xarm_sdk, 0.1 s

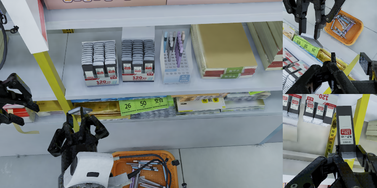R 280 175 174, 94 19 -27, -26 94 -22, 32. L 275 283 201, 1 -47 -88, -46 78 -42, 46. Camera -3 33 718, 52 -3 -85, -6 -100 0
right.set_servo_cartesian([279.6, 174.7, 173.7, -140.9, 69.3, -127.5])
right.set_gripper_position(309)
left.set_servo_cartesian([275.0, 282.6, 200.9, -154.7, -12.1, -155.3])
left.set_gripper_position(441)

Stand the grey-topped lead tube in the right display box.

right.set_servo_cartesian([300.0, 148.5, 172.5, -151.3, 67.7, -140.1])
right.set_gripper_position(3)
left.set_servo_cartesian([284.9, 288.0, 202.1, -151.5, -11.3, -151.6])
left.set_gripper_position(439)
